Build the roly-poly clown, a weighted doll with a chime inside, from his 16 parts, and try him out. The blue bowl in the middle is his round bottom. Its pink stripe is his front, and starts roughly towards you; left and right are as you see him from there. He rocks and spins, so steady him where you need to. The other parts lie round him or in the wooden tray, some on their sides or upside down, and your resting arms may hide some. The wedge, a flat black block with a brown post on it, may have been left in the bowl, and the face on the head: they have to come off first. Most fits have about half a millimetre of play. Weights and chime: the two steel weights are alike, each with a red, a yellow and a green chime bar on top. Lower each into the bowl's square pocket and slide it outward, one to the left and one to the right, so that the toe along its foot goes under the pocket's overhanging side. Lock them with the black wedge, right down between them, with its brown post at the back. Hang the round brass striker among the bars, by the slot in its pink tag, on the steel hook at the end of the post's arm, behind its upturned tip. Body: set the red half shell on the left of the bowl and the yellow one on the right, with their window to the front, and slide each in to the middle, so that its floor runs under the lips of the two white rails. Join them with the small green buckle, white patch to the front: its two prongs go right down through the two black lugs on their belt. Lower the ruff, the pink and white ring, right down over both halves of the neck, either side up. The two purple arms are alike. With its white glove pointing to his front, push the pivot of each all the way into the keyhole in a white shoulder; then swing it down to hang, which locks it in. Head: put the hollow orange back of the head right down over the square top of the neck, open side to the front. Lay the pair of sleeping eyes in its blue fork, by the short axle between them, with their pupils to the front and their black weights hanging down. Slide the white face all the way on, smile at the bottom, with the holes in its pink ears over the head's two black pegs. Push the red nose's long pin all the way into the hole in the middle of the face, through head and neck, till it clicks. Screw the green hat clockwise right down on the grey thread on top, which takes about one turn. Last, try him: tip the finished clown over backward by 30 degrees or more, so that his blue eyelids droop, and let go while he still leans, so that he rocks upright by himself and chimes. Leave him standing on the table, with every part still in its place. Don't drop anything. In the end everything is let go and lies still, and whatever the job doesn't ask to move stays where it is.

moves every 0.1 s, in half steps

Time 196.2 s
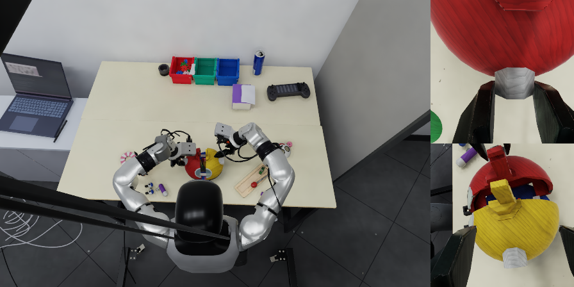C562 R494724360429570496516521597064e545684321 L462742357527596502506500400028e424691321

L500500504
L500500504500506502490
L498500504
L500500506502504502490
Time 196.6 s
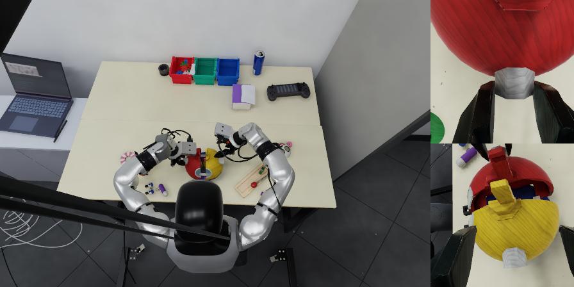C562 R494724360429570496516521597064e545684321 L462742357527596501503500400028e425691321

L500500506502504502490
L500500504502506502490
L500500504502506502490
L502500504500506502490
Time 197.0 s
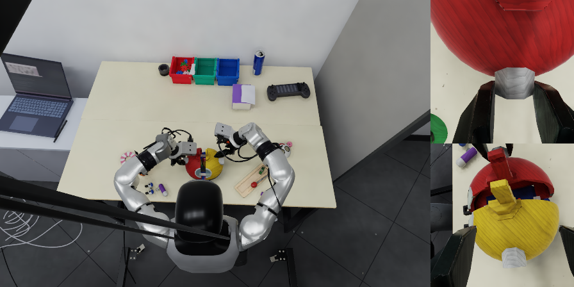C562 R494724360429570496516521597064e545684321 L462742357527596500501500400028e425691321

L500500504
L502500504500506502490
L504500502502506500490
L508500502
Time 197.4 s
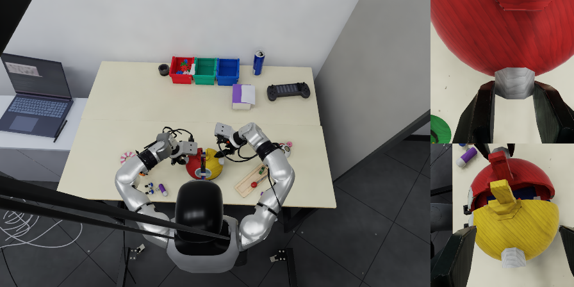C562 R494724360429570496516521597064e545684321 L463742358526596500498500400028e426691322

L514500499
L510500499
L508500500
L506500500
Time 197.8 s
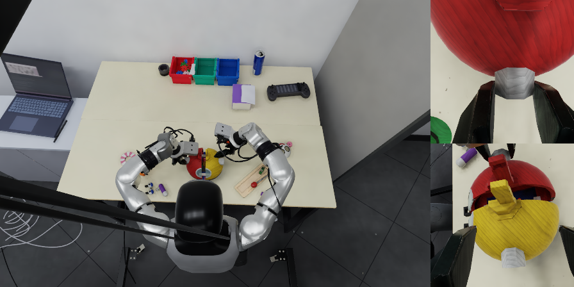C562 R494724360429570496516521597064e545684321 L464742358526597500498501400028e426691322

L506500500
L506500500
L506500500
L504500500
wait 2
L502500500500502500490
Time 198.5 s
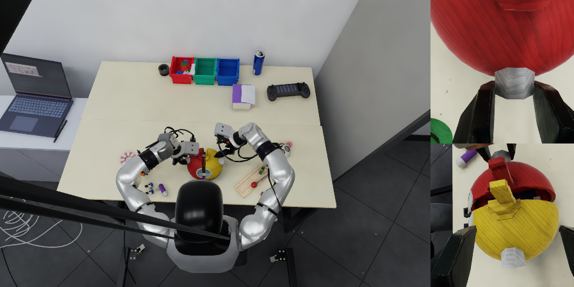C562 R494724360429570496516521597064e545684321 L464742358526596500497501400028e426691322

L500500502500504500490
hold
hold
L496500502500502502490
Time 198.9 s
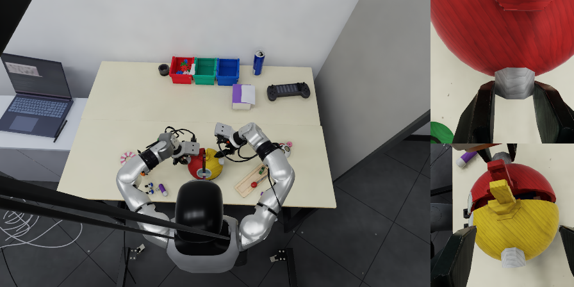C562 R494724360429570496516521597064e545684321 L465742358527596500495501400028e427691322

hold
L502500504500504502490
L506500502
L512500501
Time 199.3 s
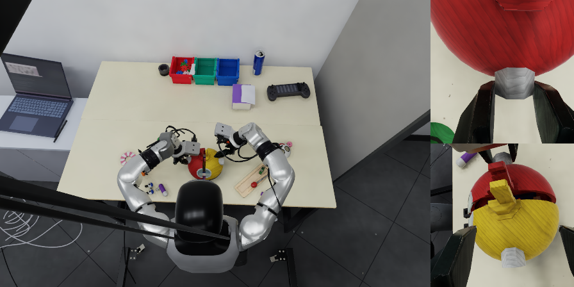C562 R494724360429570496516521597064e545684321 L465742358526596499494501400028e427691323

L516500499
L514502499
L514502499
L516500499
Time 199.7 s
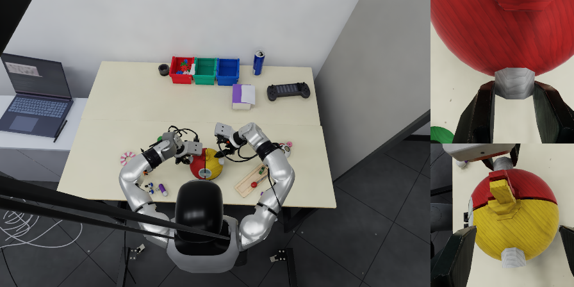C562 R494724360429570496516521597064e545684321 L467742358526597499494501400028e429691324

L516500497
L510502497
L506502500
L506502500
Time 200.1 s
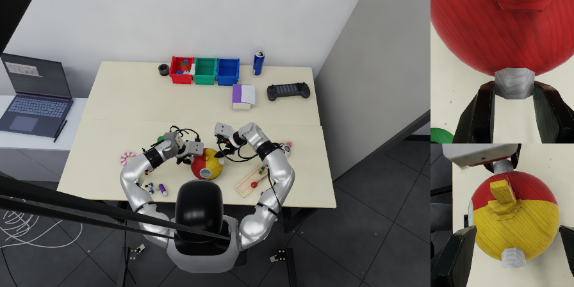C562 R494724360429570496516521597064e545684321 L468742358525597499494501400028e430691324

L506500500
L506502500
L506502500
L504500500
L506500500
L506502498
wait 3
L504500500
L502500500500500500514
L500502500500500500513
